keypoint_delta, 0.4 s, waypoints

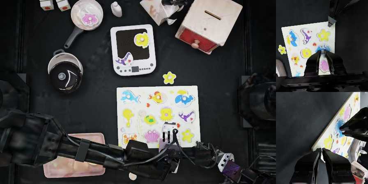R 230 653 -142, -63 67 39, -57 -74 37, 0. L 136 646 -116, 35 92 19, 3 19 -98, 10. Camera 677, 2 100 7, 100 -2 0

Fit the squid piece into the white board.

R502505503506505500505506500 L492505510514494492514501474
